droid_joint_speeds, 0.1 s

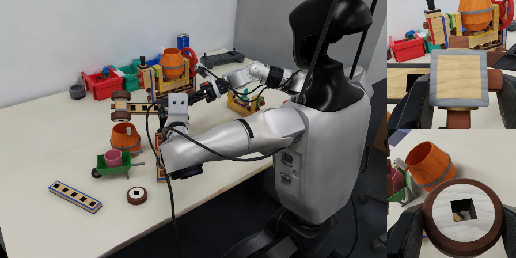R joints -70 -25 42 18 86 38 -6, 387 89 135, 47 80 -38, 65 -60 -46, 51. L joints -40 90 -75 -19 -65 -42 15, 335 171 167, 90 -44 2, -44 -89 -13, 42. Camera -325 574 625, 67 -49 -57, -59 -81 0

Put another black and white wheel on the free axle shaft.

[-0.03, -0.01, -0.26, 0.04, 0.42, 0.22, 0.09, 0.87, 0.04, -0.66, -0.01, 0.55, 0.50, -0.09, -0.10, 1.00]
